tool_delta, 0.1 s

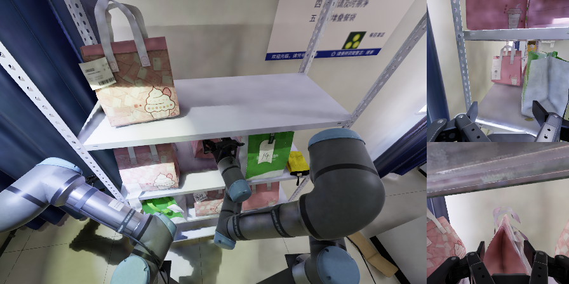R 2 542 570, -31 0 95, 94 11 31, 66. L -631 891 520, 90 17 39, 40 -1 -92, 88. Camera 1140, 0 72 69, 100 -1 0

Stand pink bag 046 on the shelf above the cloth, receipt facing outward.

R493495545489501504499
